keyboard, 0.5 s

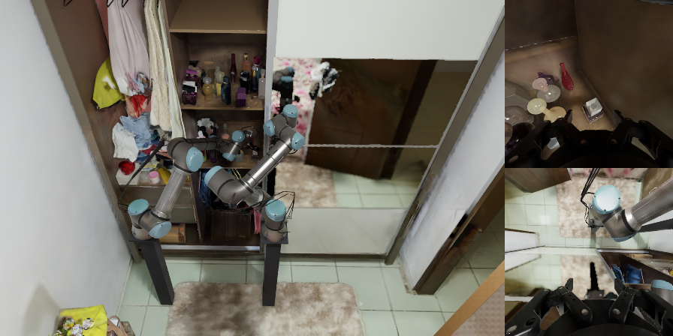R 205 1362 1558, 1 99 17, -100 1 -1, 88. L 16 1668 1912, 31 79 53, 87 0 -50, 87. Camera 1796, 1 70 72, 100 -1 0

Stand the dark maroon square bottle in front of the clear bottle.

L> d6 f26 w7 i1 e2
